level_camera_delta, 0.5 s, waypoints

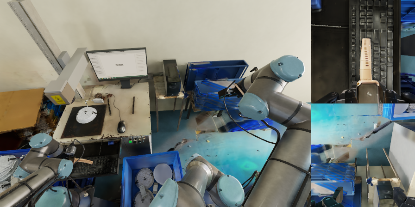R 356 497 460, -2 88 48, -100 0 -5, 87. L -564 892 277, 0 100 0, 9 0 -100, 40. Camera 928, -2 76 65, 100 2 0

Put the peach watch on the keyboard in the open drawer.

L500538500500500500460
